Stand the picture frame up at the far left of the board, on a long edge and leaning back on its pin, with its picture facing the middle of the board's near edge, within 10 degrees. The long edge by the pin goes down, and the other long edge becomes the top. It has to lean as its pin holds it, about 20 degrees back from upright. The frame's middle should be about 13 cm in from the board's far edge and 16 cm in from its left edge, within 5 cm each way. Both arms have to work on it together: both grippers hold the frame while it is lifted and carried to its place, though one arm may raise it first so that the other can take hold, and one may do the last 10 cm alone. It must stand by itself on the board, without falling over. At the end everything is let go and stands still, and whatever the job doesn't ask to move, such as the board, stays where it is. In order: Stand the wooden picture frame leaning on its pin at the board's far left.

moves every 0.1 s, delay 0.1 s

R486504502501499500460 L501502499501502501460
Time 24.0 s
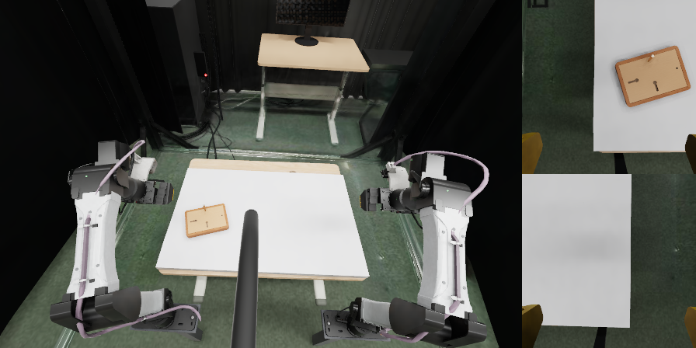C550 R599649347501587550600499498094 L423650351502588548600499498094

R471508503502498501460 L502505498501503503460
R473506502503499501467 L502503498502503503479
R473502500504502501485 L502499496504504504500
R470501501506503500493 L504498495505506505500
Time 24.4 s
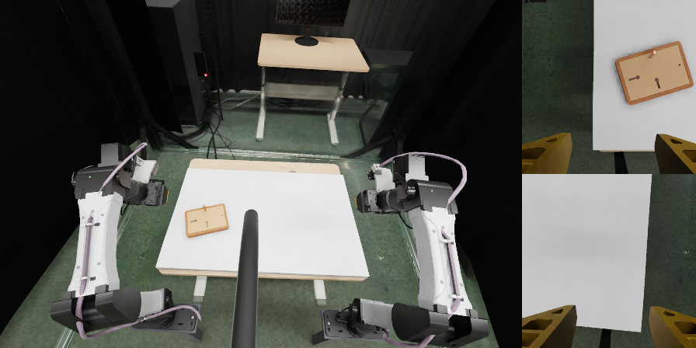C550 R590653348497587548600501505044 L423653351502589546600499498053

R464504502506502501500 L506500494505507506500
R477502500504504501500 L504499495504506505500
R478502501504505501500 L504499496504506506500
R473502503506504501500 L504500496504506506500
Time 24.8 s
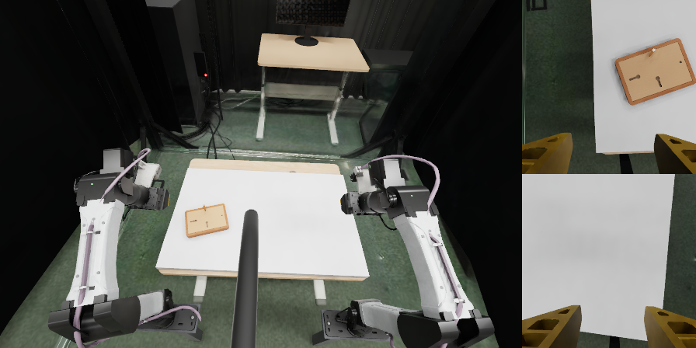C550 R579656349495586550600501508041 L424655350502587549600502493053

R465504503506503501500 L505501495504507507500
R478502501505505501500 L503499496504506506500
R478501502505505501500 L503499496504506506500
R474503504506504501500 L503501496504506506500
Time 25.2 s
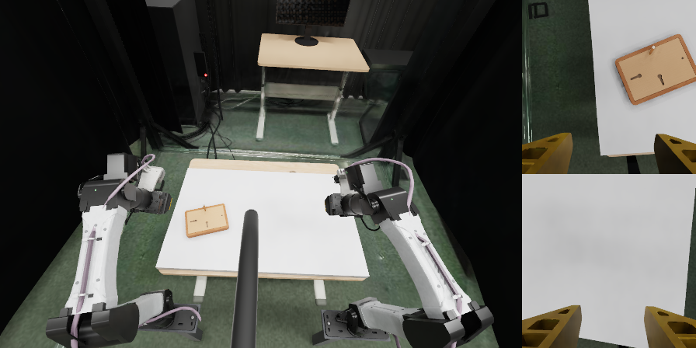C550 R567659350493585553599502511041 L425657349500586550599506488053

R465506505506503501500 L504502495504507507500
R477505505504504501500 L503499496504506506500
R478507506503504501500 L503499497504506506500
R473508507504504501500 L504500497505507506500
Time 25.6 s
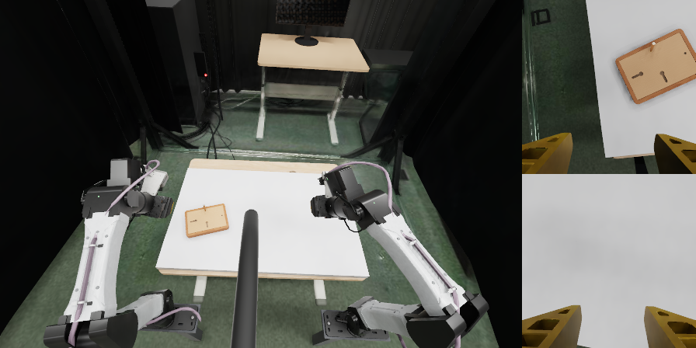C550 R557661351491582556599502513041 L426658348499585552598511484053

R464510507505502501500 L505503496505508507500
R476509506504503500500 L504500496504507506500
R477508506504503500500 L503500496504507506500
R473507507505503501500 L503501497504507507500
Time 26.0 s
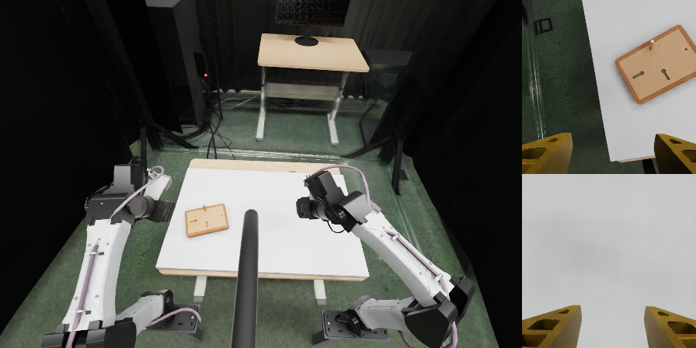C550 R546665353489581558599503515041 L427660347499584554596515479053

R464510508505501501500 L504503496504508507500
R476509506503502500500 L503501496504506506500
R476509506504503500500 L503501496504507507500
R471507507505502501500 L504502497505508507500
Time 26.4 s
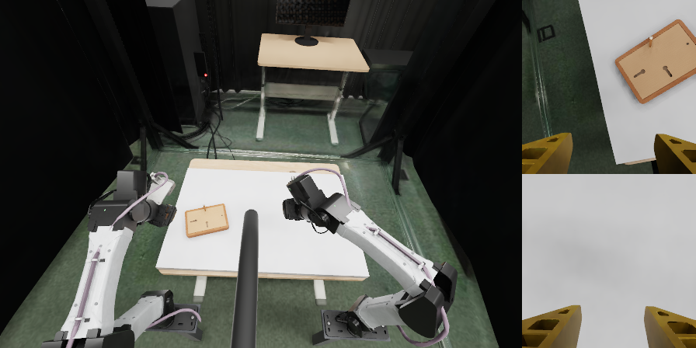C550 R535669354486579560598503518041 L428663346498583556594520474053

R463510507506501501500 L505503496505509508500
R475508506504502501500 L503501497504507507500
R475506507505502501500 L503501497504507507500
R471504509506501502500 L503502498505507508500
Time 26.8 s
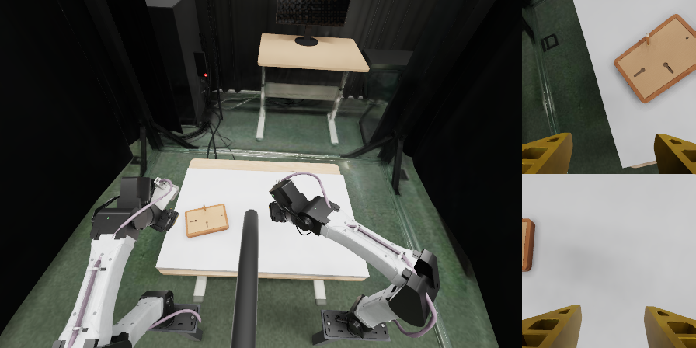C550 R523673356484577562598503521041 L430665345497580559591527468053

R462508509506500502500 L505504496505509508500
R472504507505501502500 L503501497504507507500
R471499509506501503500 L503502497504508507500
R466495511508501504500 L504503498505509508500
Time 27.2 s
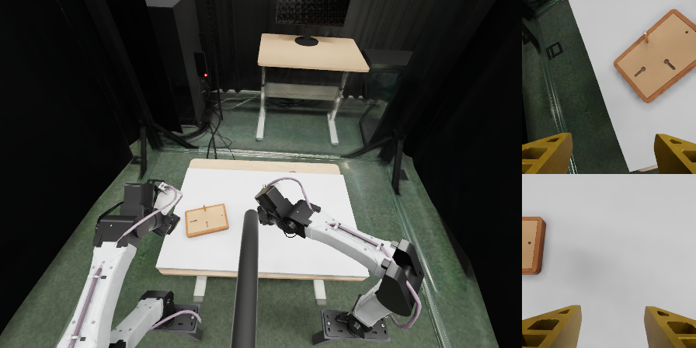C550 R514679356483576563597502524041 L431667344497579562587532463053

R457498512509499504500 L505505496505510509500
R468496509507500503500 L503502497504508508500
R469496510507500504500 L503503497505508508500
R464493512509500505500 L504504498505509509500
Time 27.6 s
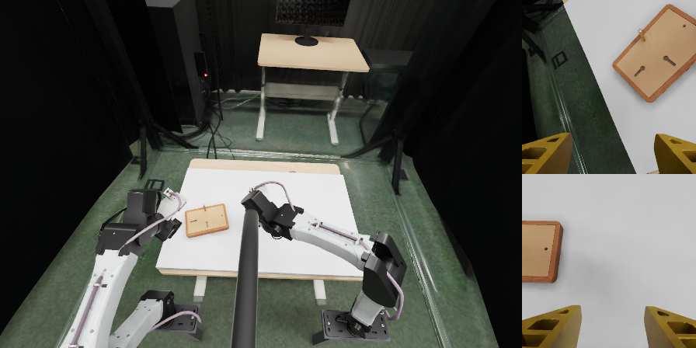C550 R504684358480573565596502528041 L432670343497576565582539457053

R456496513510499505500 L505506497505511510500
R468497509507499503500 L503503498505509509500
R469498509507499503500 L503504498505510510500
R464495512509498504500 L505505498506511511500
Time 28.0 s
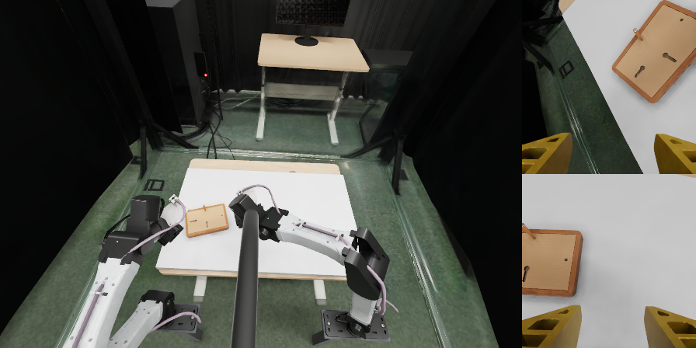C550 R493688360476570567595503531041 L433672342498573568575546452053

R456497512510496504500 L506507497506513512500
R455504510510495503500 L505508497506514513500
R456505510510495502500 L505509497507515514500
R464501510509496502500 L505507498506514513500
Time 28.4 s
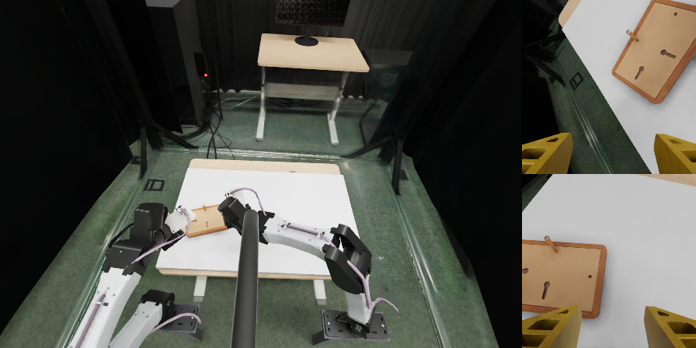C550 R479693363469563571593505537041 L435677341499568573562558446053

R464500510509496502500 L506508498506515514500
R462500511511495504500 L507508499508517516500
R461503511511494504500 L507511499508519518500
R464507509510494502500 L507512499508520519500
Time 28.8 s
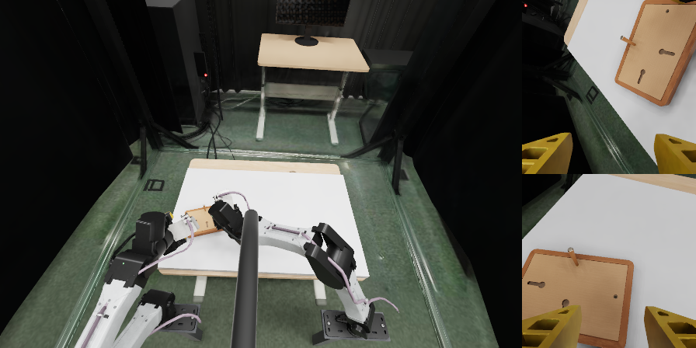C550 R468697366462556573590505543041 L437680341503562578545569443053

R469507509510494501500 L507511500508521519500
R470503508510494503500 L508510501508521519500
R474501507509494503500 L509510501508522518500
R476500506508493503500 L509509502508522518500
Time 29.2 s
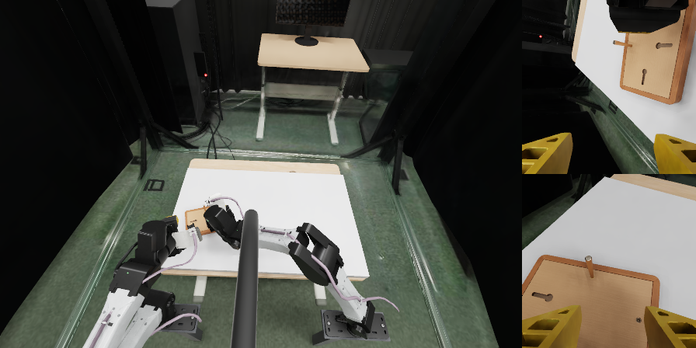C550 R460703369457550575588503548041 L439685341507556582520580444053

R482497504506495502500 L508505501506517513500
R484497503506495502500 L507504502506517513500
R484496504507495503500 L507503503507517513500
R486496504505496503500 L506503502506515511500
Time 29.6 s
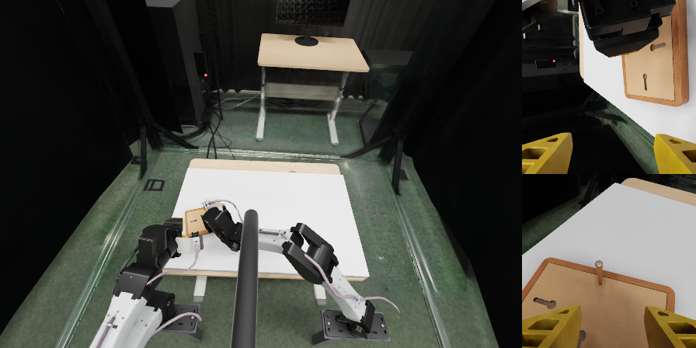C550 R457705370453546576586501552041 L440687342511553584503584446053

R489501502504496501500 L506503501506515511500
R490502503504496501500 L506502503507516511500
R491501503504496502500 L506502503507516511500
R493502503503497501500 L507503503506517511500
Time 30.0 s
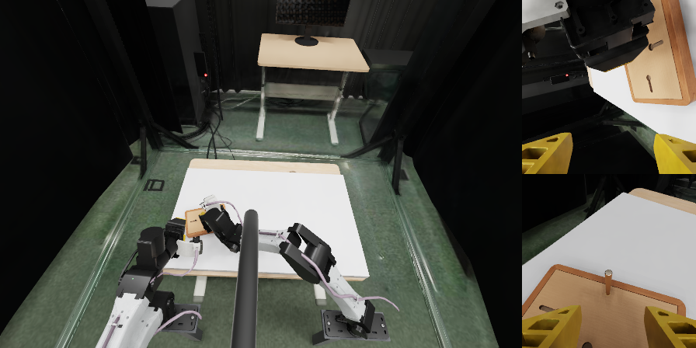C550 R454705370449541576583501555041 L440690343517550585485587453053

R495504502503497500500 L508504503506517511500
R496505502 L507503502504513508500
R497505501 L507503500502509505500
R498506500 L505500500502506503500
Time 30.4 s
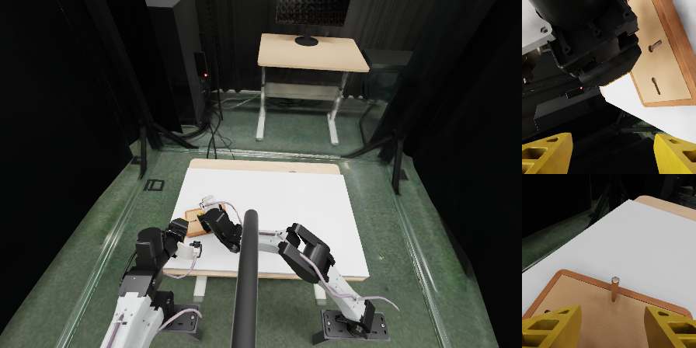C550 R453704370447539575582500557041 L442691344522548585472587459053

R498505500 L503499500502504501500
R498505501 L502499500501503501500
R499505501 L502498500
R499502500 L502498500
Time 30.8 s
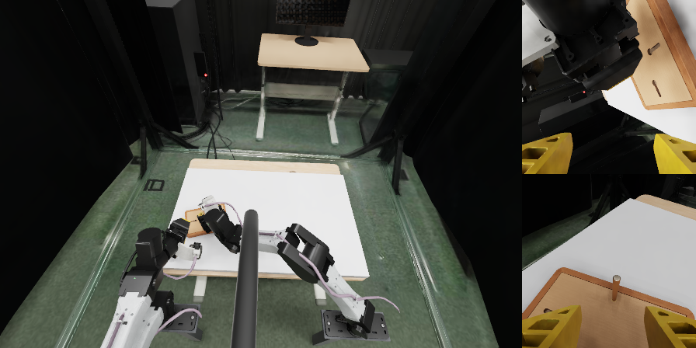C550 R453706370447539575582499558041 L442691344524548585470587460053

L501498501
R499497501
R499498501
R499498500
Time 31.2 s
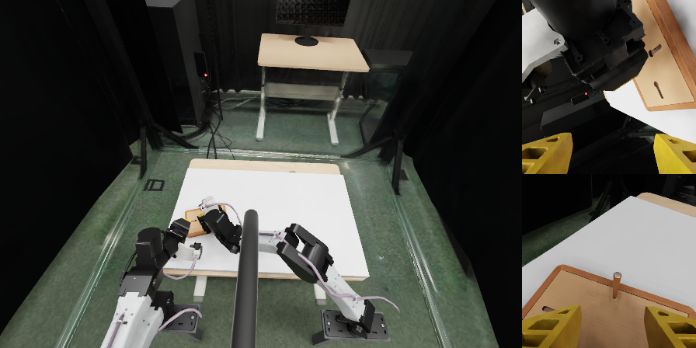C550 R453706370447540575581499558041 L443691344525547585469587461053

R499498500
R499498501
R500498501
R499498500
hold
R499498500
R500498501
R500498501
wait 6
R495506508
R491513515
R492514515
R495516516
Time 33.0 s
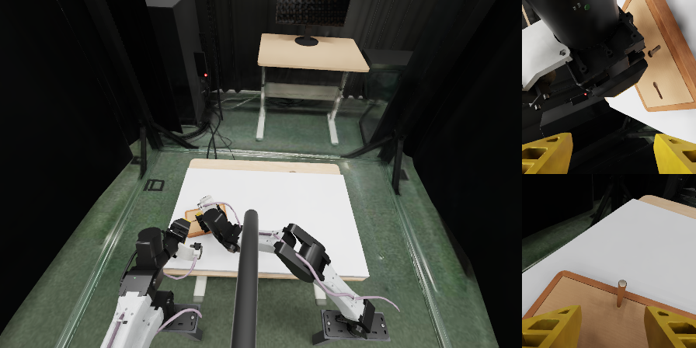C550 R450709373447539575581499558041 L443691344525547584469586461053

R495511516
R494508515
R495508513
R498508510
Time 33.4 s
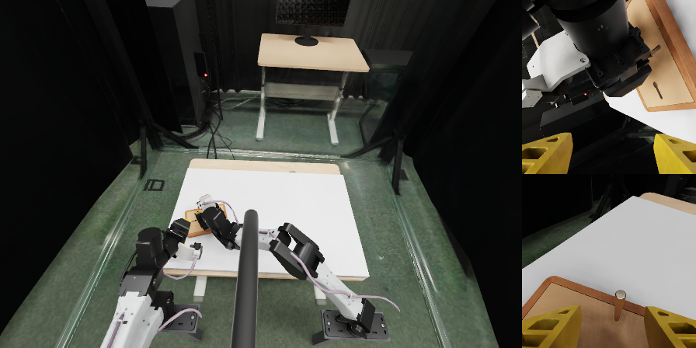C550 R448711377446538575581500558041 L443691344525547584469586461053

R498508509
R498507509
R498507509
R498508510
